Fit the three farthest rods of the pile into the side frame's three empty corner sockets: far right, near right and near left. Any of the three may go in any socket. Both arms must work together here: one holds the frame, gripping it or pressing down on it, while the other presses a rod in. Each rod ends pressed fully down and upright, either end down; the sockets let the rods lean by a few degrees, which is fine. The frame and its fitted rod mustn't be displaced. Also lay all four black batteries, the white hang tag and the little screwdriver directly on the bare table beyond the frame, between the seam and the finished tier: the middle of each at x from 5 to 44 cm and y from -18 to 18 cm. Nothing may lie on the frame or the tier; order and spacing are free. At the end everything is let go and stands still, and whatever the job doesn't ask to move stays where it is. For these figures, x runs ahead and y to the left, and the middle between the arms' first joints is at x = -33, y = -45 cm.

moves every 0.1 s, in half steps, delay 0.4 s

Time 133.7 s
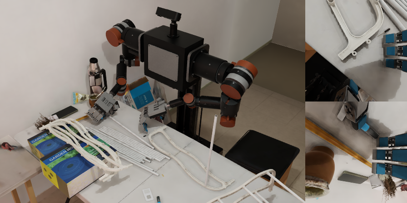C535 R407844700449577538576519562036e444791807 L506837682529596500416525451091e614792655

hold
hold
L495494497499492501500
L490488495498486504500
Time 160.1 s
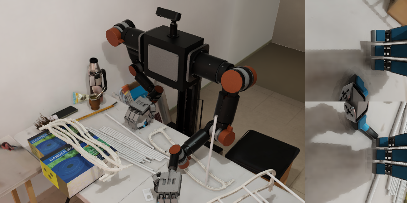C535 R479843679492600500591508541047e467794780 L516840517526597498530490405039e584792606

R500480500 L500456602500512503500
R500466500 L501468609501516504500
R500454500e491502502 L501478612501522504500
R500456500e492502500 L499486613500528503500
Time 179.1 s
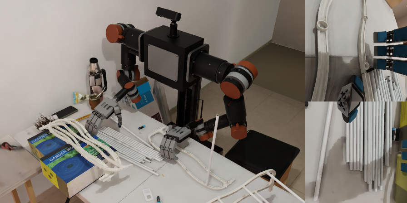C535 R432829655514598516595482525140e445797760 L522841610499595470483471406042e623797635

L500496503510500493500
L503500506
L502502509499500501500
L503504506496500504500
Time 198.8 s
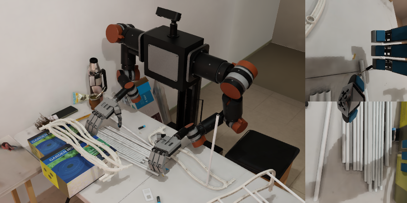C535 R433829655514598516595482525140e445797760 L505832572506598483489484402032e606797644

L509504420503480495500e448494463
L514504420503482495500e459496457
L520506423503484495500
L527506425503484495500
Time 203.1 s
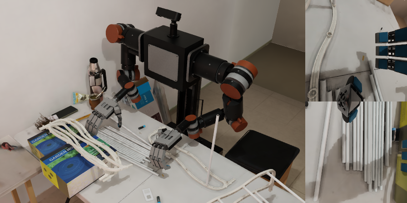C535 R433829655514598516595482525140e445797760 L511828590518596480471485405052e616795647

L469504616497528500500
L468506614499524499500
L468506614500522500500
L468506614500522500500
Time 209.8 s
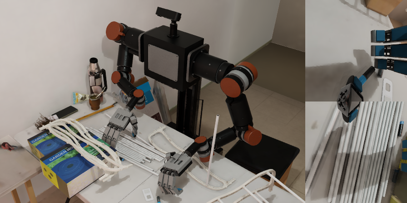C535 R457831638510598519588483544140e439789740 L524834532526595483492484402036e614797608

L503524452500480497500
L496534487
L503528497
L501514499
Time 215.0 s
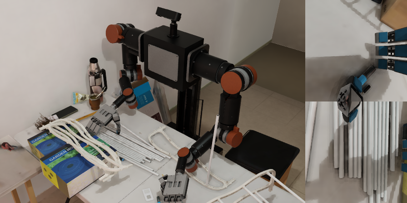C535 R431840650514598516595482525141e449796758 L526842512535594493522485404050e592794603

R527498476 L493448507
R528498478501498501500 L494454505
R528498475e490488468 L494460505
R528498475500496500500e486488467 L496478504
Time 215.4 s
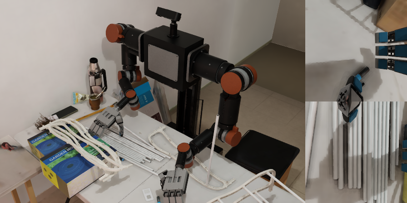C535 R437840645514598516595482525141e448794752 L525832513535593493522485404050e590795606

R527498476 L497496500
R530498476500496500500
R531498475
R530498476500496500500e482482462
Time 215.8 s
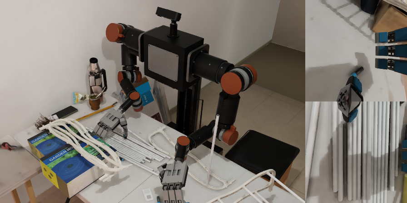C535 R443840640513598517595482527140e449792745 L524824514534594494522485403051e588794609

R528496478499494501500
R525496477499494501500
R525498477500494503500
R524498479500494503500
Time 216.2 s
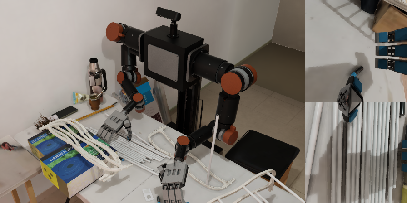C535 R451840635514598517594482530140e448788737 L524824513534594494522486403051e587794609

R521496481500494503500
R505484503
R487474525
R488470535
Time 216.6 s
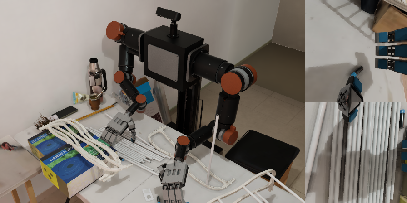C535 R457840630512598518593482533139e444784731 L524824513534594494522485403051e587794609

R494462538
R496460538e464506514
R496462538e467502511
R496478520
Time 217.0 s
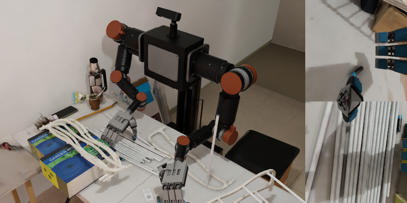C535 R456835635511598518592483535140e439783730 L524824513534594494522485403051e587794609

R500496503
hold
hold
R503498500500498497500e500502503
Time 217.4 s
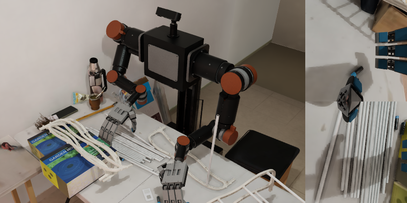C535 R455828642512598517592483534140e433785733 L524824513534594494522485403051e587794609

R513494499500496494500e505508512
R521488500500494492500e517516522
R525480501499492487500e525522534
R518476502496492487500e530526543
R503474506495494488500e537528550
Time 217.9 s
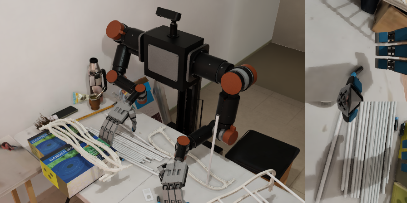C535 R456827641513598518591481536140e434786735 L524824513534594494522485403051e587794609

R482476510496496490500e546528558
R459484520497500494500e550526562
R437494532497506500500e553522565
R418508544500510506500e556516565
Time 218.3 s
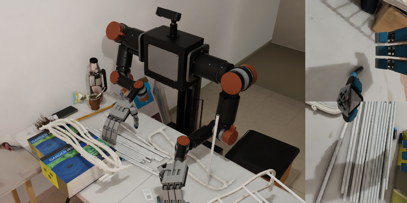C535 R459821642519597517587475543140e441791744 L524824513534594494522485403051e587794609

R409522557505512509500e554510564
R410532570509512510500e553504560
R416536575512512513500e548500554
R429534571513510512500e539498543
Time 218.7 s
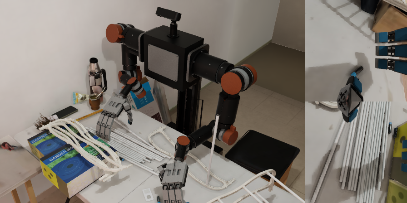C535 R443820650517597515589478540141e453795759 L524824513534594494522485403051e587794609

R450526558509506508500e529496533
R473516535504504504500e519498521
R491508514e507498505
hold
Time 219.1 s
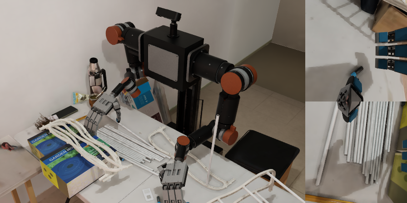C535 R427826664509597522593484532141e461796768 L524824513534594494522485403051e587794609

hold
hold
hold
R498518491 L500500500500500500462
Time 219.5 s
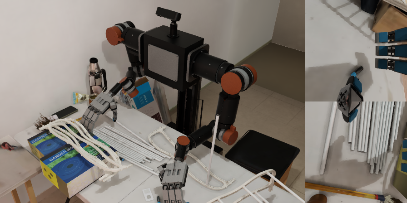C535 R423828668507597524594485530141e464796772 L524824513534594494522485403051e587794609

R494536484 L500500500500500500462
R492540488e451510499 L500500500500500500505
R493540493e443510502
R493532498
R497524500
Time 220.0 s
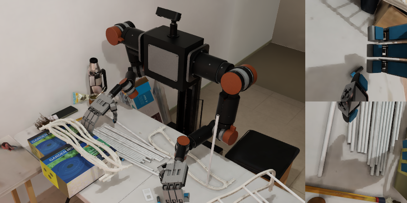C535 R423833666508597523594485530141e461797772 L524824513534594494522486403012e587794609

R510512491500498500500e469502495
R522502483500496497500e467502490
R527498479497494497500
R531498478497494497500
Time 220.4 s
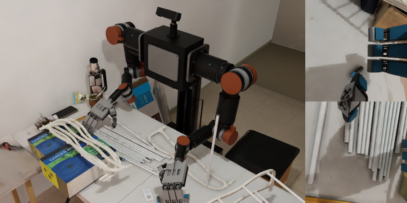C535 R422839665508597523594485530141e455798771 L524824513534594494522486403012e587794609

R531500478497496497500
R532498476496496496500e478500482
R534498475497494497500e473500479
R534498472499494499500
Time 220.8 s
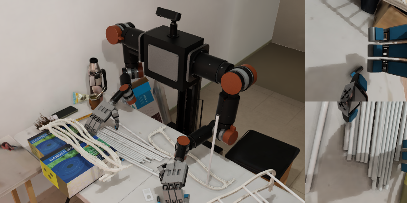C535 R429840660510597522592483534141e451798769 L524824513534594494522486403013e587794609

R538498471499496499500
R543498470499494499500
R544498469499494499500e485494465
R543498467499494499500e479492462
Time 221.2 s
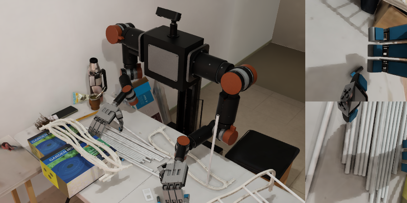C535 R437839654512597521591481538141e449797764 L524824513534594494522486403013e587794609

R540498467501490501500
R541496468500490500500
R541496468499490499500
R539498468500488500500e482490465
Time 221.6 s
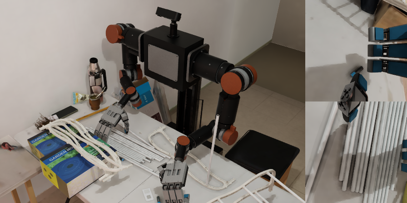C535 R446839648512597521589480541141e450796758 L524824513534594494522486403013e587794609

R537498470499486501500e472488463
R534498469500486503500
R530498473501488501500
R528496478500490500500
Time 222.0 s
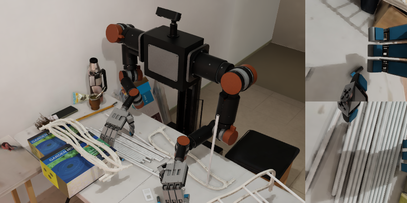C535 R456839641511597522584480550141e449794751 L524824513534594494522486403013e587794609

R506486500e475498493
R486474520e461504511
R481464527
R486454529
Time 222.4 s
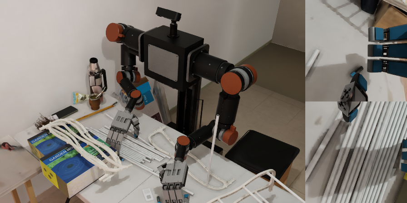C535 R462838636508597523580480557141e446793747 L524824513534594494522486403013e587794609

R488454529
R488456529e472502511
R495476515e476500503
R499494501
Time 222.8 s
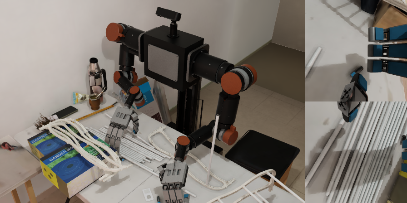C535 R459829642507597523580481557141e441793749 L524824513534594494522486403013e587794609

hold
hold
hold
L496500504499504501500e504502502
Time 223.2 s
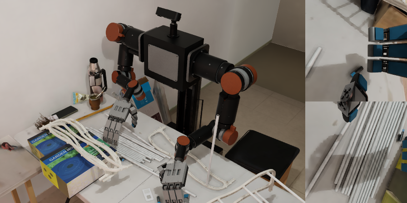C535 R458825645508597523580480557141e439794750 L524824513534594494522486403013e588795609

L482498510498510504500e509504508
L469498520497516508500e515508514
L456496534498524513500e523510520
L449496551499532514500e528512526
L444496566499538514500e532514530
L447500582501540513500e535512533
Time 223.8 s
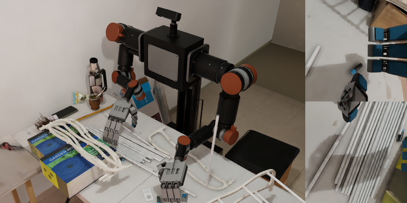C535 R458825645508597523580480557141e439794750 L520823516529595489515484402013e590795611

L452502599505542512500e539512535
L461506613507544507500e539510535
L468508623509544508500e539508538
L480512625512542505500e538506536
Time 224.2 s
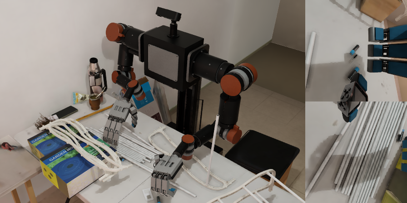C535 R458825645508597523580480557141e439794750 L507822531513598483488485402013e596798617

L495516620513538499500e534504532
L505518605510532496500e534502523
L508514590509528498500e527500521
L510512569509520498500e520500517
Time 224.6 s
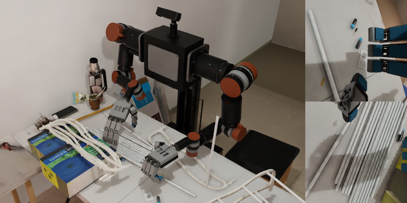C535 R458825645508597523580480557141e439794750 L499823558502599488455490411013e604800624

L508508539504510499500e512500511
L504502513e504500504
L500500503
hold
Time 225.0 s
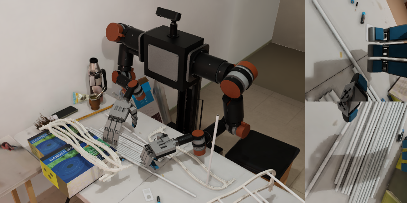C535 R458825645508597523580480557141e439794750 L500826578502600495437497422013e609800629

hold
hold
R518496514497500500500 L501516486
R537490529494498500500 L502530472501502499500
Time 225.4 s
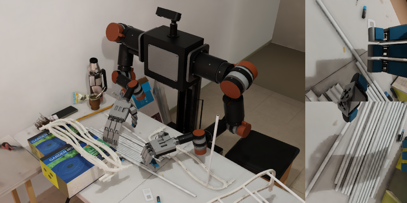C535 R458824645508597522580481557141e440794752 L501827579502600495436497423013e610800629

R562484549493496498500 L502542463
R581478564490498498500 L503550452500504500500
R592480573492496500500e534510547 L499544469
R596482578493494498500e534506547 L498538483
R596492578496494498500 L495532497
R597500582499494499500 L491526505
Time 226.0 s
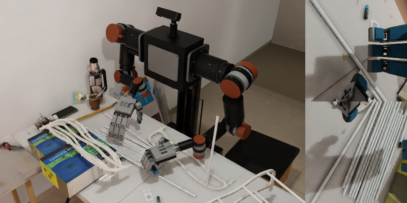C535 R473820657508598516579484559141e446796760 L501837571503600495434498425013e608800626

R596510583503492497500 L484516512
R592520584507490496500 L478506517
R585522580510490496500 L475502520
R579526574511492498500 L472500520
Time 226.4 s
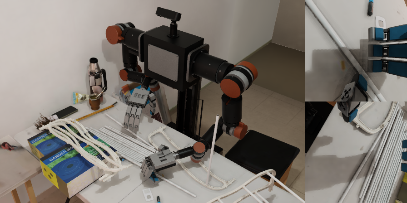C535 R494818674508599513576485563141e455797770 L500843570503600495434498425013e602800627

R561520556509494498500 L472500520
R542512538506496497500e524492527 L473500521
R519506518e514494519 L476500518
R504502504 L476500516
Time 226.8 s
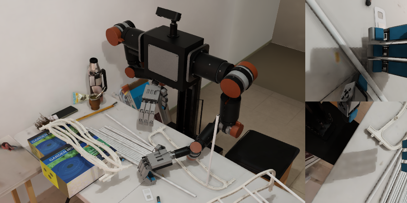C535 R510823690509598520572479567141e462796778 L495844574503600495434498425013e598799630

L487500509e499500496
Le509502492
hold
hold
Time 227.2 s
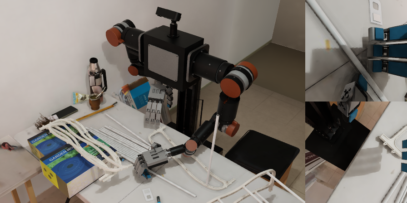C535 R515824694510597523570477567141e466794781 L489844578503600495434498425013e594798632

hold
L500504500
L500508500
L500504500
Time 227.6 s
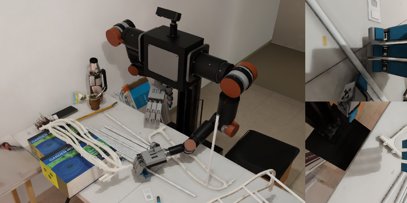C535 R516824694510597523570477567141e466794781 L489844578502600495434498425013e594798632

hold
hold
hold
L501500499500500500486
L501500499500500500486
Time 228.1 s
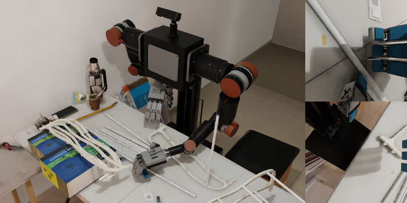C535 R516824694510597523570477567141e466794782 L489845578502600496434498425013e594798632

L499500499
hold
hold
hold
hold
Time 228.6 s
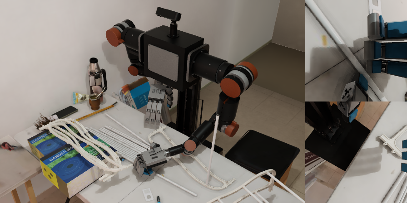C535 R516824694510597523570477567141e466794782 L489845578502600496434498425000e594798632

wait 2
L512496495500498500500
L523490490500496500500
L539496481500492500500
L554502473499490499500
L558502472499490499500
L558502472500488500500
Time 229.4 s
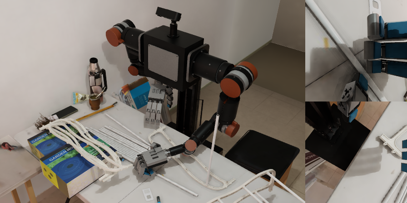C535 R516824694510597523570477567141e466794782 L493843576502600496436498423000e597798633

L557502473500488500500
L554502473500490500500
L541506480500492500500e525502501
L526508487
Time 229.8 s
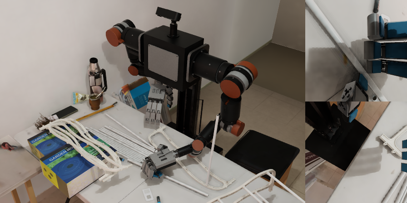C535 R516824694510597523570477567141e466794781 L504843570503600495442498418000e603799634

L513504496
L504502499
hold
hold
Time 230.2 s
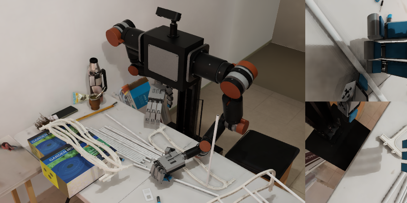C535 R516824694510597523570477567141e466794781 L512844566503600495447498415000e608800635

hold
L500500500500498500514
L500500500500498500514
L499500501500500500507
hold
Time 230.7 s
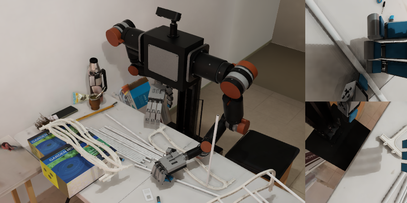C535 R516824694510597523570477567141e466794781 L513845566503600495447498415003e609800635

hold
hold
hold
hold
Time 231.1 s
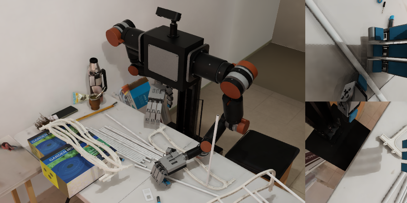C535 R516824694510597523570477567141e466794782 L513845566503600495447498415012e608799636

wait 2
L482496510
L463492522
L447494528
L439498531
L439498531
L440498529
L442500528
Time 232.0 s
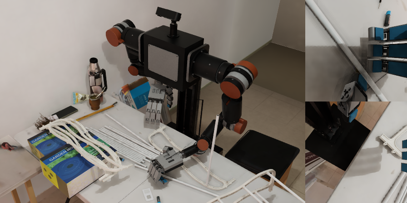C535 R516824694510597523570477567141e466794782 L504844571503600495448497415013e601798639

L445500528
L453500523e468486507
L462500518e480492499
L478500512
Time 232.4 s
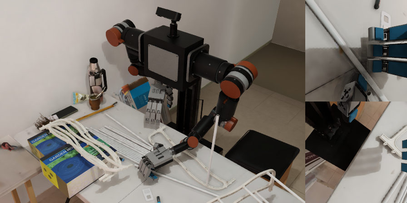C535 R516824694510597523570477567141e466794782 L493844576503600495447497415013e591795643

L496504504
L500506500
hold
Le512506489
